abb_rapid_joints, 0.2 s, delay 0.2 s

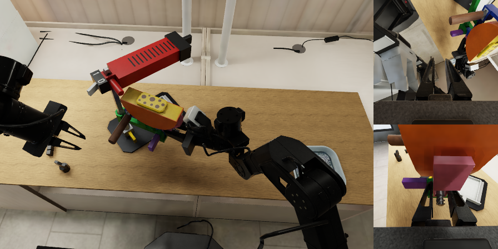R joints 34 140 -63 -58 37 -10, 399 68 169, 31 93 -21, 95 -32 0, 22. L joints -1 103 -94 75 -27 -71, 271 243 307, 13 -44 -89, 90 -31 29, 16. Camera 40 -6 774, 53 4 -85, 7 -100 0
T_ROB_R: MoveAbsJ [34.3,139.7,-63.4,-58.2,36.7,-9.7], vmax, fine, tool0;
T_ROB_R: g_MoveTo 21.7;
T_ROB_L: MoveAbsJ [-0.9,102.9,-94.4,74.8,-26.6,-71.4], vmax, fine, tool0;
T_ROB_L: g_MoveTo 16.4;

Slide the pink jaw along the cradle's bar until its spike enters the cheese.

T_ROB_R: MoveAbsJ [34.3,139.7,-63.6,-58.0,36.7,-9.7], vmax, fine, tool0;
T_ROB_R: g_MoveTo 13.6;
T_ROB_L: g_MoveTo 17.6;
